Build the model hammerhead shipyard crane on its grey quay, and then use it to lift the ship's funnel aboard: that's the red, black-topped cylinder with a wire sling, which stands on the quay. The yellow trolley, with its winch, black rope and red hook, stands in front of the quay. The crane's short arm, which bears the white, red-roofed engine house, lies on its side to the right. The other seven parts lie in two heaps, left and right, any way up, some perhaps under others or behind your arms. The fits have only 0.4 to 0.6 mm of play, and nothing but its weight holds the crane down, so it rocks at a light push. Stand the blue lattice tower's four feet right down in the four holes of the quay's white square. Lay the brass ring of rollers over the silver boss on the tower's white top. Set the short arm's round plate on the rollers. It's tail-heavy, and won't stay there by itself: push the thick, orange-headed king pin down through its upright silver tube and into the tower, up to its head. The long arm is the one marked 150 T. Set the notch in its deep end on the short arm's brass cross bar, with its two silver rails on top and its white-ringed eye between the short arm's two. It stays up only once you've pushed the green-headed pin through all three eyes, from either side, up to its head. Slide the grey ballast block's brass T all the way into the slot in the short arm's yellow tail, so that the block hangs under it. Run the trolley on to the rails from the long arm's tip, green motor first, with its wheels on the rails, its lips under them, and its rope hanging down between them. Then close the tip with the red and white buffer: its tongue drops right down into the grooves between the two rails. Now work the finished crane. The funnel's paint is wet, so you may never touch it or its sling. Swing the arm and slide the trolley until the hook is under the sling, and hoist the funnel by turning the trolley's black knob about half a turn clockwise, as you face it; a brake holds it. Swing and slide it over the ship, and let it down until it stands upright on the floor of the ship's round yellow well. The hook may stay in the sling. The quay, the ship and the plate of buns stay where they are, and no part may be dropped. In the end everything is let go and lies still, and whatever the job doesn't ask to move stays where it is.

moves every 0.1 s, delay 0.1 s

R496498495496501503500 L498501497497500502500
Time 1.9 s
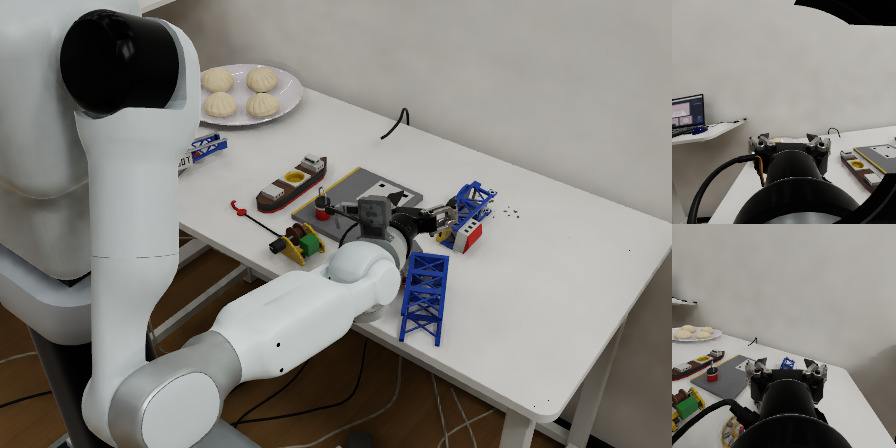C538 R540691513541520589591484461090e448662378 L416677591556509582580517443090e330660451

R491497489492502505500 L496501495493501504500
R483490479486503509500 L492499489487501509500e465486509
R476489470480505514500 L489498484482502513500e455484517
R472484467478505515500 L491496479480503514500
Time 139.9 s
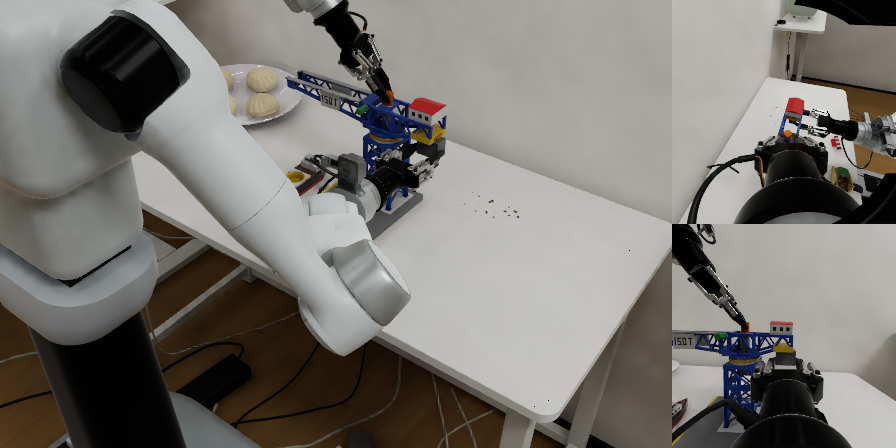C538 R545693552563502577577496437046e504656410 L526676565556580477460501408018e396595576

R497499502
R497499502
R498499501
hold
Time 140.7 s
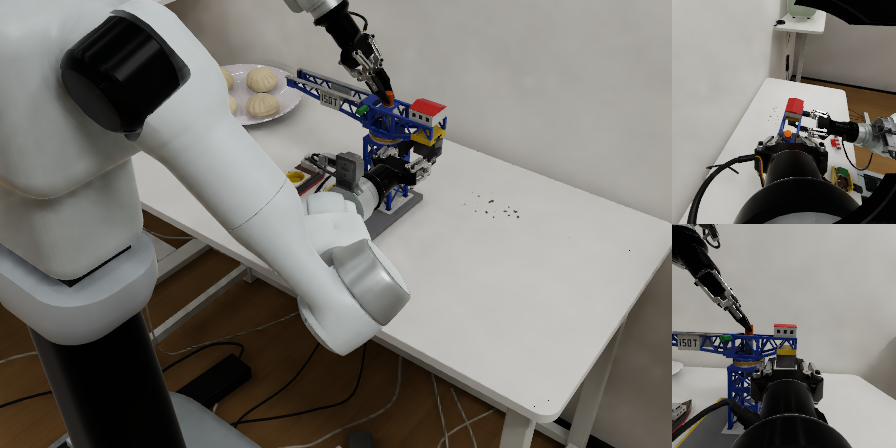C538 R543691553562501578578497438058e504656410 L526675564556580476460501408035e396595576

R502503498
R502502498
R502502498
R502502498
R498502494 L497496502
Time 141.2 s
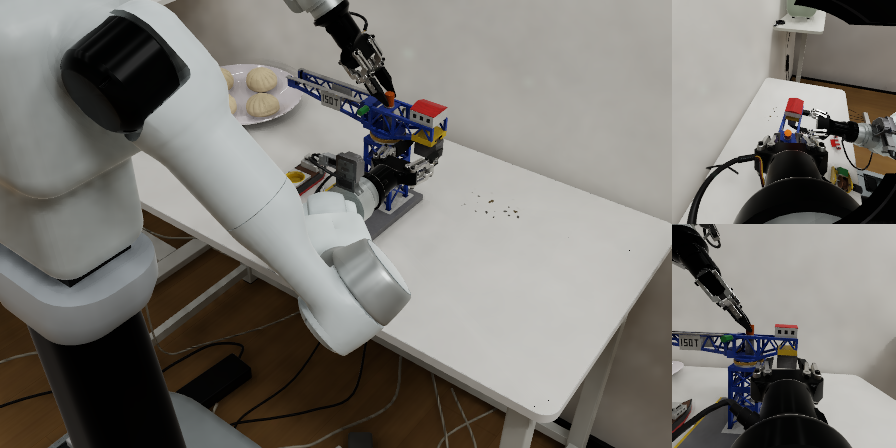C538 R544692553562501578578496438059e504656409 L526675564556580476460501408036e395594576

R494502490 L494492503
R483504478498499501500 L486486503
R474507467496499503500 L479482501e480477506
R468516456489497507506 L470487493502503499500e472476507
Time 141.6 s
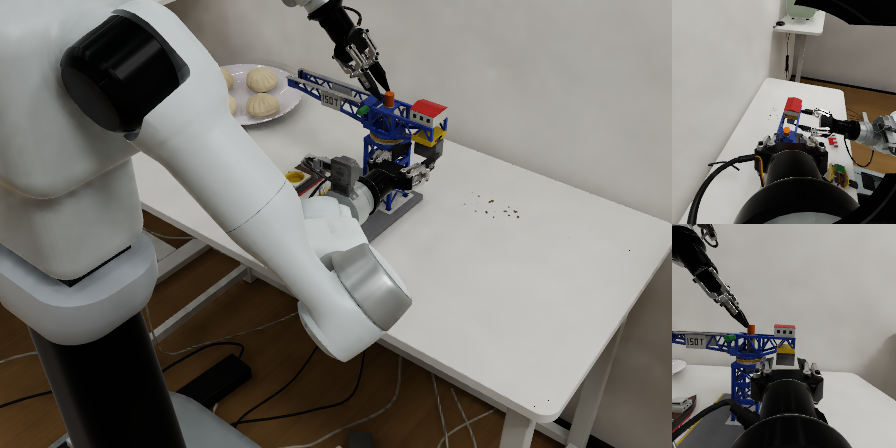C538 R537693543561507579579496439060e505651401 L519670564556579476460501408036e388591578

R466522451485495510506 L463495486505505499500
R467525447481494513509e509463453 L458509471504507500500
R467529445477493515506e510457457 L457517461504510500500
R470529445477492515509 L460527457503511500505
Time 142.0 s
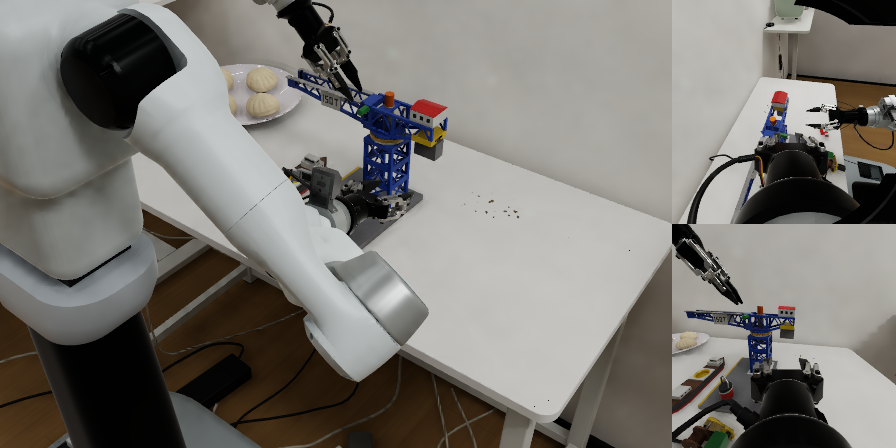C538 R522705523549541577585497447070e509638387 L504673554555580475451507413037e378588580

R473532446477492515506 L464533458503510500505
R475534447478492514509 L468541458501510501505
R476532449480493513506 L470544459500510502500
R483525460486495508500 L474549466499509504500e506517499
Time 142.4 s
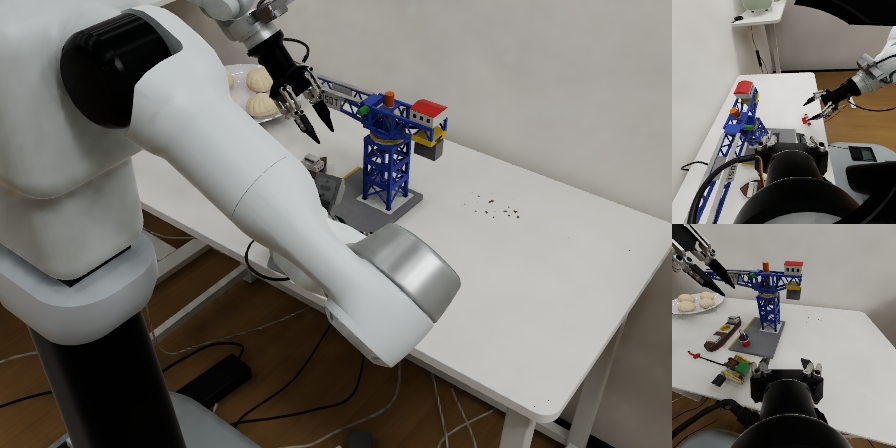C538 R512719503531570565590500456079e513625380 L492689539550581470439508421042e375593581

R488516473492497505500 L476552469498508504500
R492510486496499503500 L479554474497506505500
R497504494e497501497 L480555477497505505500
R498501498 L486541485498504503500
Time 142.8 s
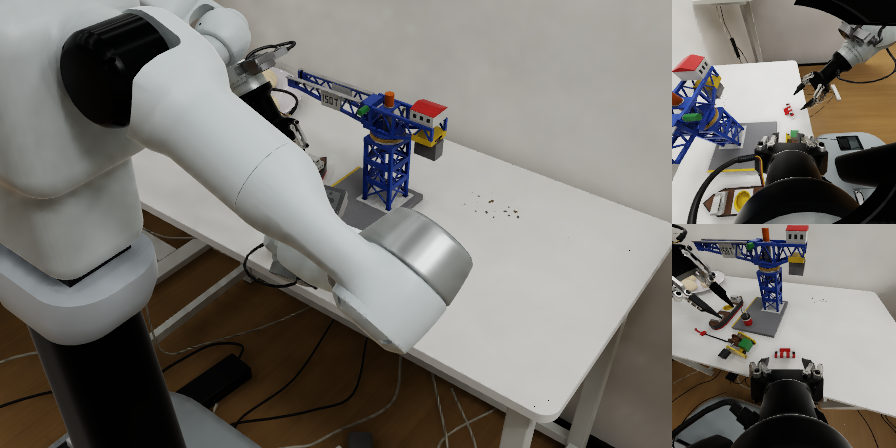C538 R510722498528574561591501458079e514621378 L485707529544582463432503427042e377599580

R498501499 L490529491498502503500e502520497
R498500500 L496514498e499512498
L500505499
L501500501
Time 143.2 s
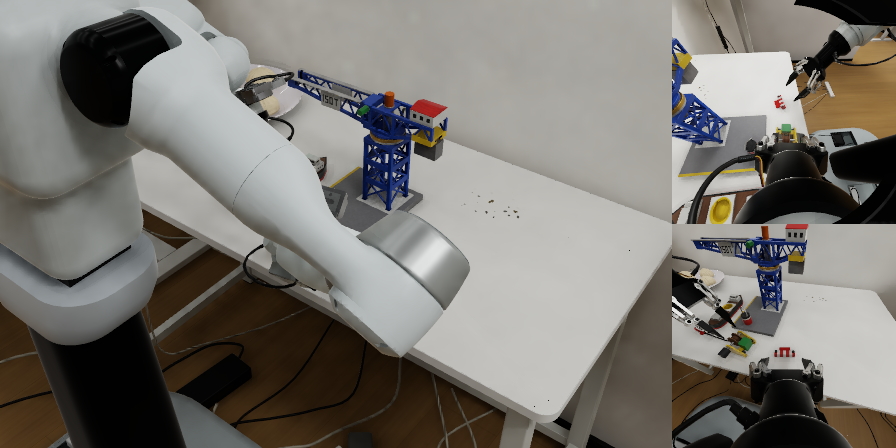C538 R509722498527574561591501458079e513622378 L483715527541583461431500428042e380606579

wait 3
R502508506 L505508497
R505516512499499499500 L510517492
R507517515 L511522489
R506515516 L510521491
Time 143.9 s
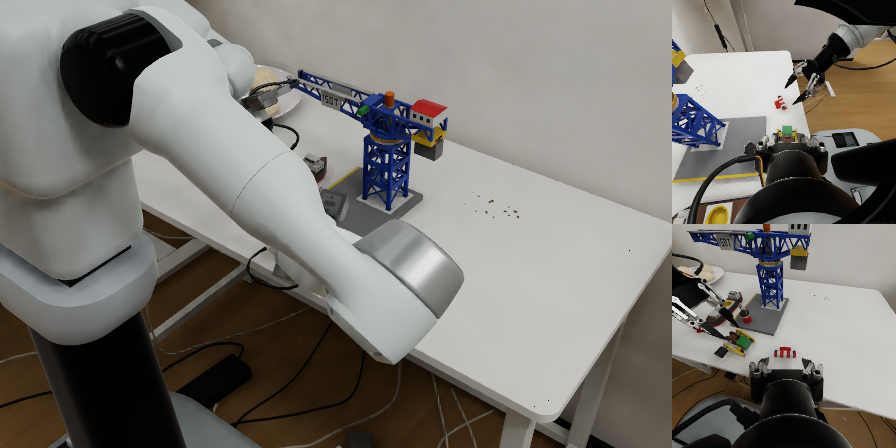C538 R511727501527575561591500459079e512626380 L486719524541583461431500428042e383609578

R505513513 L508517494
R504511510 L506514496
R503507507 L504510497
R502505505 L502508498
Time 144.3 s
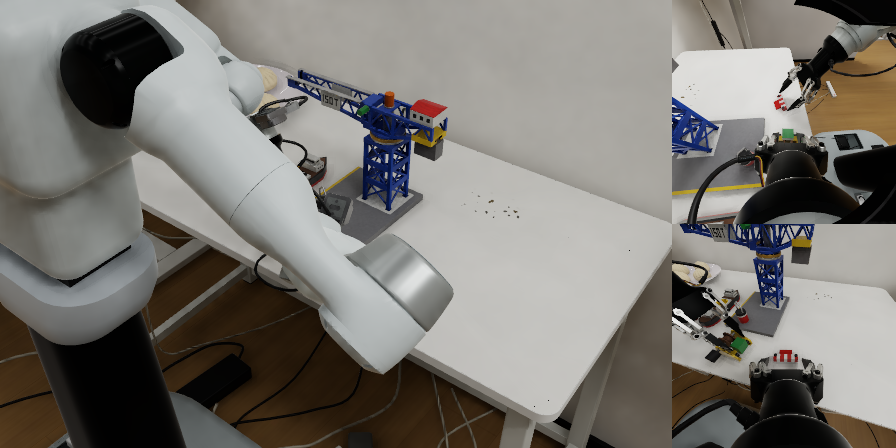C538 R512731505527575561591500459079e511631382 L489725522541583461431500428042e387613576

R502502503500500499460 L501505499501500500460
R501501501500500499460 L500503500501500500460
R501500500500500500460 L499501500500500500470e497504500
R501501500500500500460 L499501501500500500474e497504500
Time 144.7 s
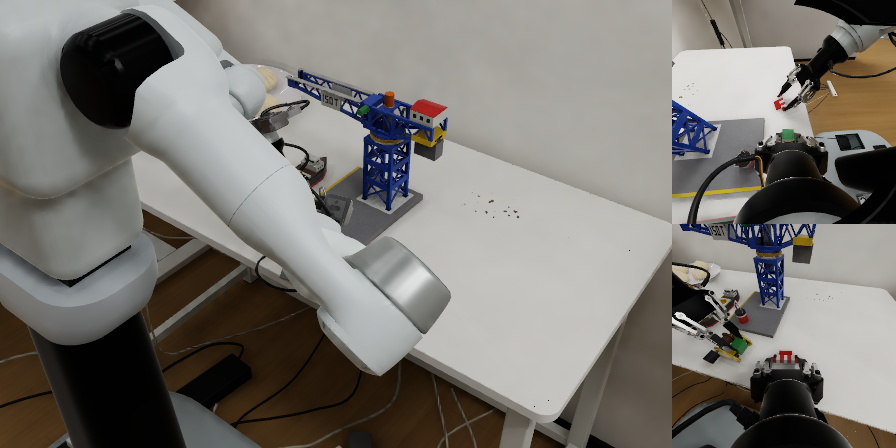C538 R512732506528574561591500459060e511633383 L489725521541583461430501428028e387614576

R501501500500501500460 L499501500500500500474
R501501500500501500460 L499501500500500500474
R501501500
hold
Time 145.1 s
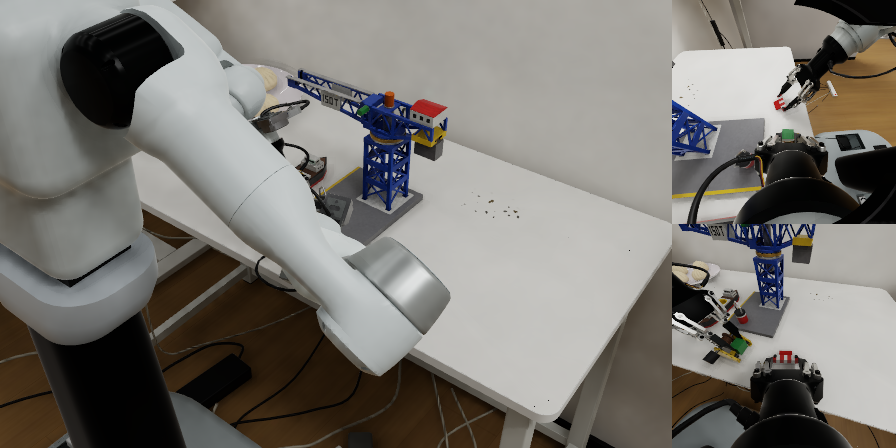C538 R513732506528574561591500458060e511632383 L489725521541582461431500428028e386613576

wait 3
R500495499 L499496501
R500490499 L498491501
R494475506500494497490 L496475505
R489464513500489494490 L494460508
R481455525501479488490 L492449513
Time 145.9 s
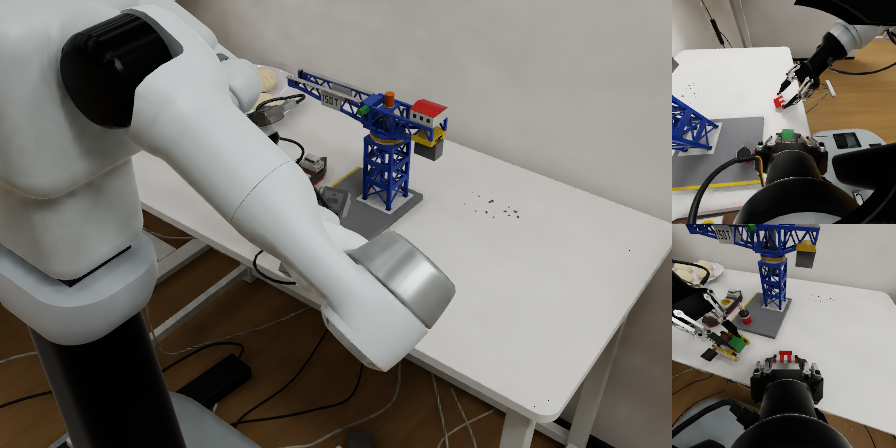C538 R510725507526574562594496465060e513630383 L486719524540583461431500428028e382609578

R473454532502471483490 L489446514
R470455535502466478490 L485446518e465473508
R470457536502462475490 L483447520e462475505
R473461535503461472490 L481449522
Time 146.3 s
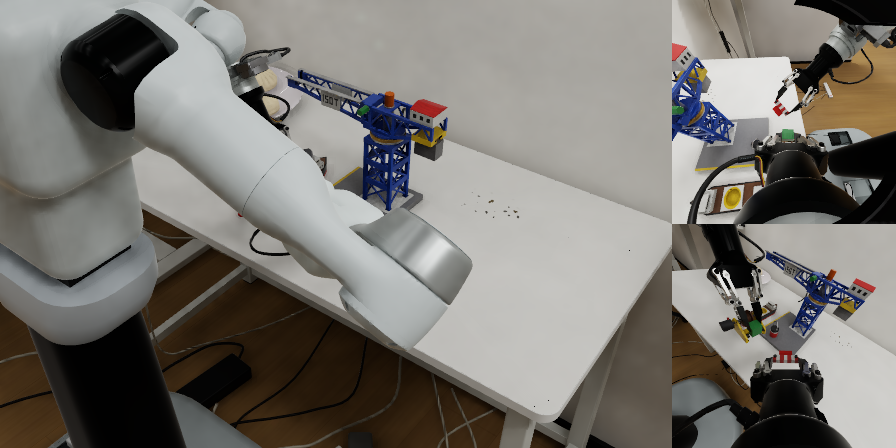C538 R496707521512567574591463519060e518625387 L477697532540583461431499428028e367597581

R478463533503462469490 L479450523
R479468529503463468490 L477452526
R481468530505462467490 L476454527
R481472528505463466490 L479458532
